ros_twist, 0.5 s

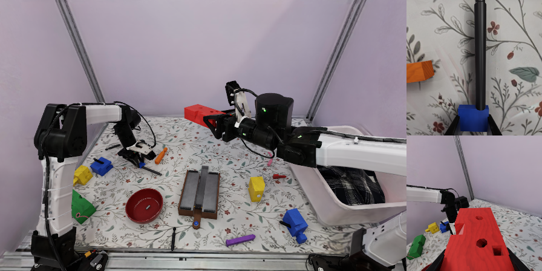R 293 -13 328, 68 72 -14, 70 -69 -20, 60. L 386 299 23, -16 -21 -96, -91 42 6, 29. Camera -172 9 649, 77 2 -64, 2 -100 -1

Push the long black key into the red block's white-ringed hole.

right_twist: {linear: {x: -0.037, y: 0.030, z: -0.036}, angular: {x: 0.25, y: 0.56, z: 0.11}}
right_gripper: {position: 0.020}
left_twist: {linear: {x: -0.012, y: -0.018, z: 0.132}, angular: {x: -0.27, y: -0.32, z: 0.03}}
left_gripper: {position: 0.000}
